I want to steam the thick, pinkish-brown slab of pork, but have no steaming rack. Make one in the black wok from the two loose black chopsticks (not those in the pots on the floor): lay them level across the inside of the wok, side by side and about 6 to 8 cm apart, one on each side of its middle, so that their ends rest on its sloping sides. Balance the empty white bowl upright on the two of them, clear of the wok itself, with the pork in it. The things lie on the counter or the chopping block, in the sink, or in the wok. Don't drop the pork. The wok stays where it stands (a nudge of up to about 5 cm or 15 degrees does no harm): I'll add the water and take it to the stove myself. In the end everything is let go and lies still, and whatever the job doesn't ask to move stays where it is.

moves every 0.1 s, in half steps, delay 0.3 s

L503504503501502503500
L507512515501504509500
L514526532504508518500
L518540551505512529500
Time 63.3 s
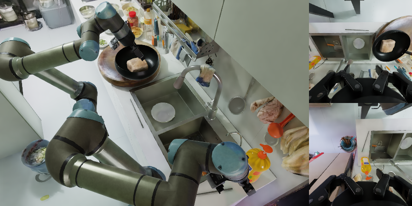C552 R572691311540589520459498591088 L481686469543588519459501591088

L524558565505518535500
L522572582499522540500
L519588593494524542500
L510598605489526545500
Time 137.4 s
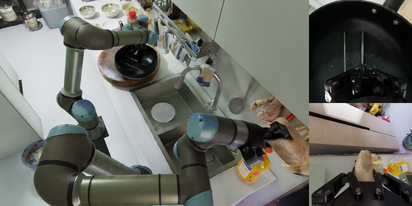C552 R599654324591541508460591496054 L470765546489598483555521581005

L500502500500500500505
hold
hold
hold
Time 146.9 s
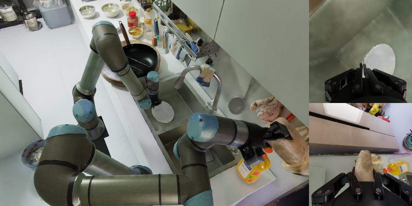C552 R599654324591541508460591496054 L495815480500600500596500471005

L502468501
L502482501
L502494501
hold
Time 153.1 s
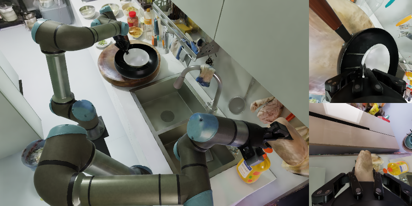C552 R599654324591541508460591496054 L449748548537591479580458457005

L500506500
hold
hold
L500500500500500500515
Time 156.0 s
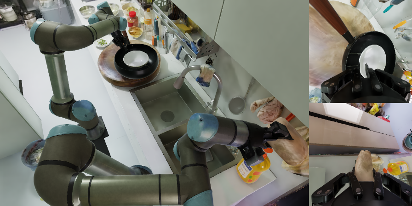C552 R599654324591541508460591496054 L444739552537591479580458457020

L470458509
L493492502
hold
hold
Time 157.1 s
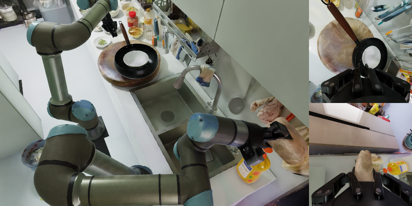C552 R599654325591541510459591496054 L431718558537591479580458457020

R441508712497446509490
R414512731497440509490
R387514742494436511490
R358518739494436511490
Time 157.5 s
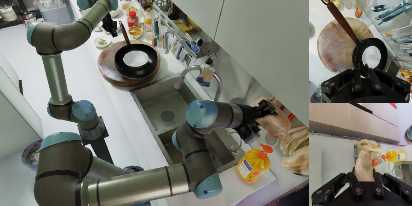C552 R594655352584545530458589485054 L431718558537591479580458457020

R337518725492438510490
R327520700493442508490
R329518671494446506490
R344518634494456506490
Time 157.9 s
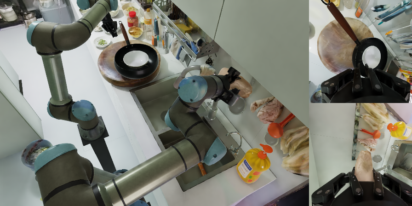C552 R569658400560552561462585464054 L431718558537591479580458457020

R373514598494466504490
R418510559497480503490
R464504526500490500490
R492500506
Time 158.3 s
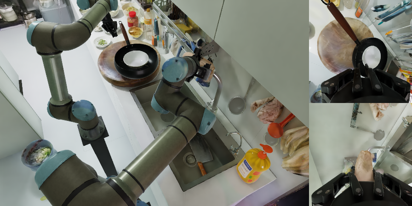C552 R540662427538557573472582450054 L431718558537591479580458457020

R500498500
hold
hold
hold
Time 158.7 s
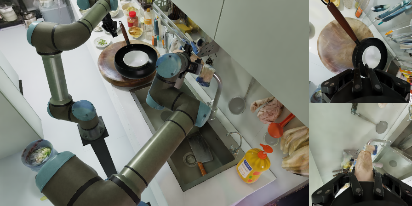C552 R535662430535557574474582449054 L431718558537591479580458457020

R499500510
R497500539500498500490
R493506582497496501490
R485514628497494501490
R470528665497492501490
R450546699497490501490
R424568721497490501490
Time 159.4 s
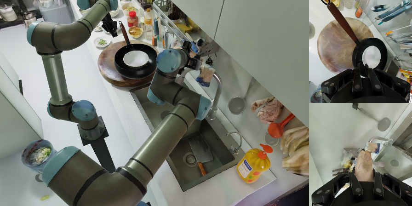C552 R534663442533558574475581448054 L431718558537591479580458457020

R394594734496490501490
R363618732497488501490
R335636720498488499490
R318650697498488499490
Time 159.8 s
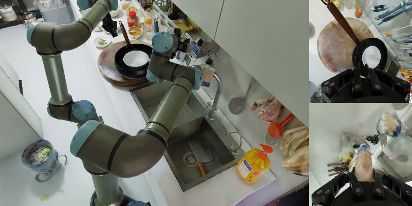C552 R525672475529559575477581445054 L431718558537591479580458457020

R309654667498490499490
R316650633498492499490
R336632600501494498490
R371604568501494498490
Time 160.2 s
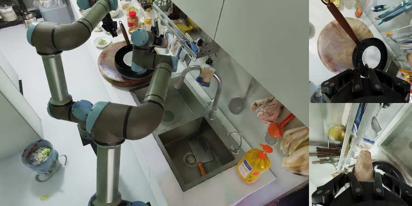C552 R495697514523560576481580443054 L431718558537591479580458457020

R417566537
R462530517
R490508505
hold
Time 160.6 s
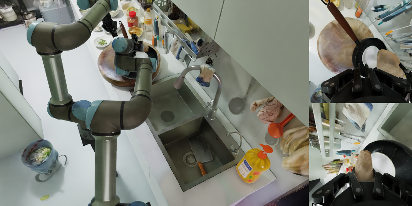C552 R466720532520560577485580442054 L431718558537591479580458457020

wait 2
R500536500497500501490
R501602496493500502490
R500630494490500503490
R504588495493500502490
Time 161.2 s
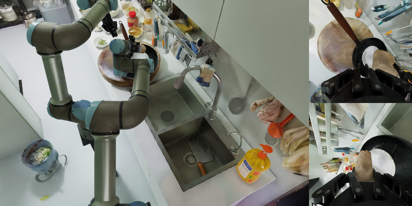C552 R465722533520560577485580442054 L431718558537591479580458457020

R503526499
R503504499
hold
hold
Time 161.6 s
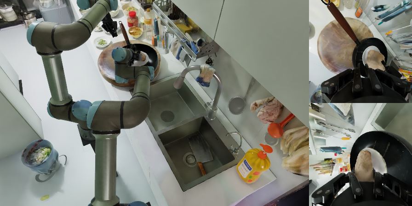C552 R465738532519563575484577439054 L431718558537591479580458457020

hold
hold
hold
hold
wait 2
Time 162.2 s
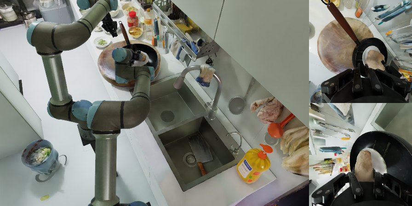C552 R465738532519564575484577439054 L431718558537591479580458457020

hold
hold
hold
R500502500
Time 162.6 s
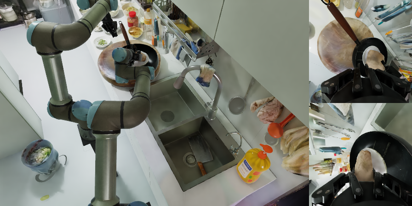C552 R465738532519564575484577438054 L431718558537591479580458457020

R500504500
R500506500
R500506500
R500508500
R500510500
R500512500
R499512502
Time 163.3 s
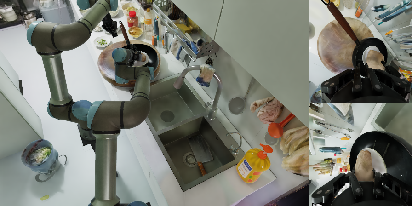C552 R465739532519563575484577439054 L431718558537591479580458457020

R499514502
R500516500
R500516500
R500518500
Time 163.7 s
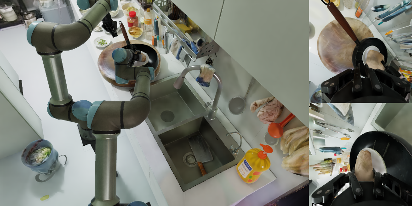C552 R465739532519563575484578439054 L431718558537591479580458457020

R500518500
R500516500
R500516500
R500516500
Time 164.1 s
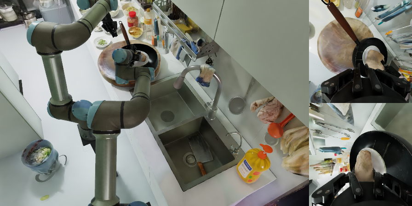C552 R465739532519563575484578439054 L431718558537591479580458457020

R501516498
R501516498
R501516498
R500516500
R501516498
R501516498
R501516498
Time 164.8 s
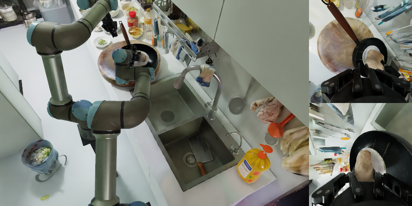C552 R465739532519563576484578440054 L431718558537591479580458457020

R501514498
R501514498
R499514497496500499514
R499514497496500499511
R499514496496500501522
R497510497499500502517
R497508497500500500522
R501500498500500500512
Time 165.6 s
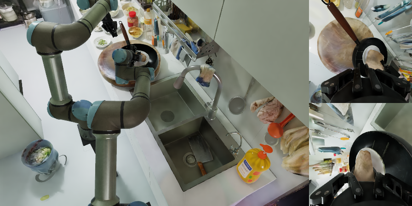C552 R465740532520563575484577439062 L431718558537591479580458457020

R499500496500500500511
R496500494
R496492488
R495486484
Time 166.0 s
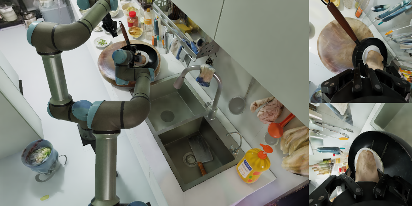C552 R465741531519564575484577438087 L431718558537591479580458457020

R491484476
R490482473
R492486480
R492488480
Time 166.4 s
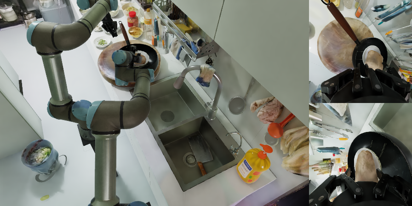C552 R464740528519564575484577438087 L431718558537591479580458457020

R491490476
R493492478
R492488480
R493488478
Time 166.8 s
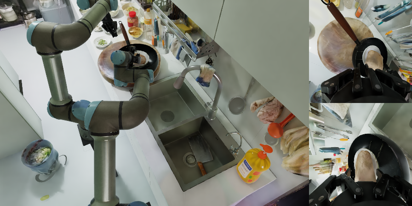C552 R463738524519564575484577438087 L431718558537591479580458457020

R492488480
R493484485
R494476487
R494470481
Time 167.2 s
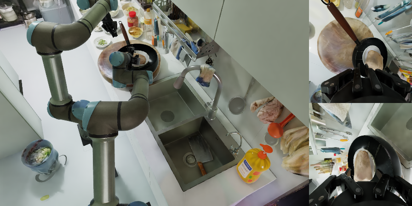C552 R462737521519564575484577438087 L431718558537591479580458457020

R494470481
R494480487
R494478492
R497474497
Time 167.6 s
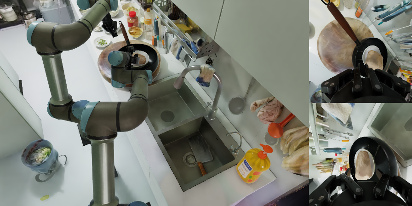C552 R462733518519564575484577439087 L431718558537591479580458457020

R496464494
R497462497
R496462494
R497462497
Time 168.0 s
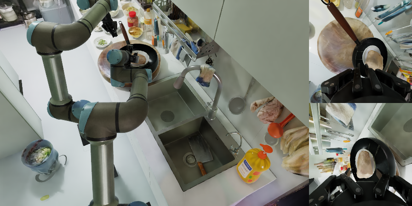C552 R461728517519564575484577438087 L431718558537591479580458457020

R496462494
R497470497
R497470497
R498468499
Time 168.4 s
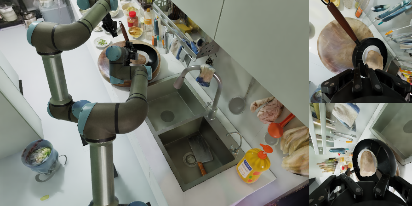C552 R461723516519564575484577438087 L431718558537591479580458457020

R498462499
R498462499
R496464499
R496462499
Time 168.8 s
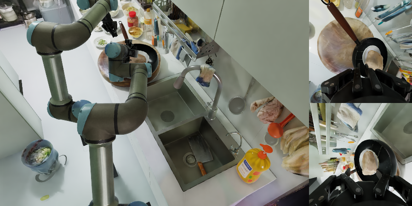C552 R461718516519564575484577438087 L431718558537591479580458457020

R496462499
R499466497
R499478497
R498490499
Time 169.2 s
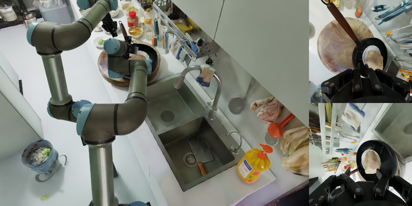C552 R461711516519564575484577438087 L431718558537591479580458457020

R498496499
hold
hold
hold
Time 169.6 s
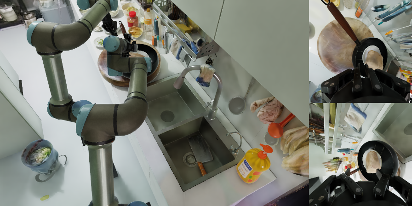C552 R461709516519564575484577438087 L431718558537591479580458457020

hold
hold
hold
hold
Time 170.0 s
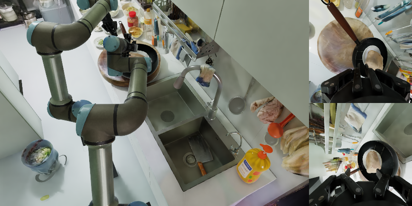C552 R461709516519564575484577439087 L431718558537591479580458457020

hold
hold
hold
hold
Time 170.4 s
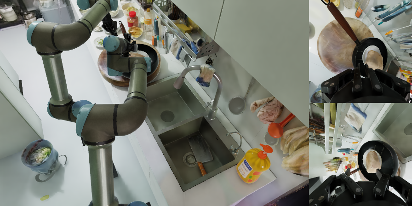C552 R461709515519564575484577439087 L431718558537591479580458457020

hold
hold
hold
hold
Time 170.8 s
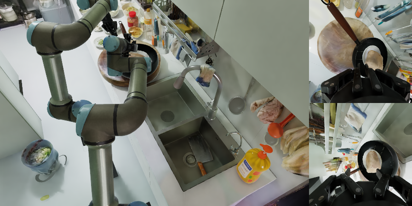C552 R461709515519564575484577439087 L431718558537591479580458457020

done
